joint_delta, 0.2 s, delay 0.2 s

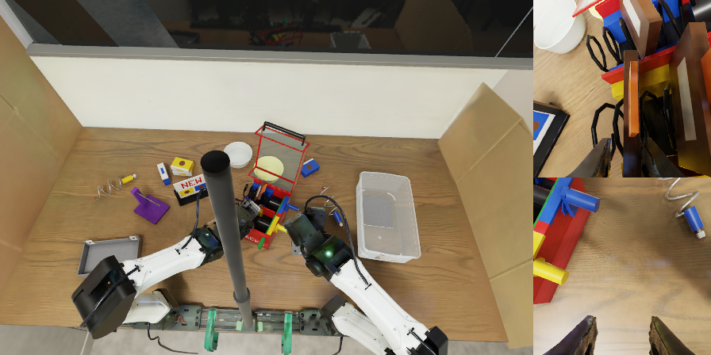R joints 40 54 51 -60 24 37, 212 -165 187, 56 -5 -82, -7 -100 1, 33. L joints -47 76 41 -10 -27 10, 300 54 134, 77 -12 -63, -49 -75 -44, 21. Camera -112 -36 1008, 54 0 -84, 3 -100 2

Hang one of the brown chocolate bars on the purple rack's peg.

R500500500500500500501 L499504501499503502499
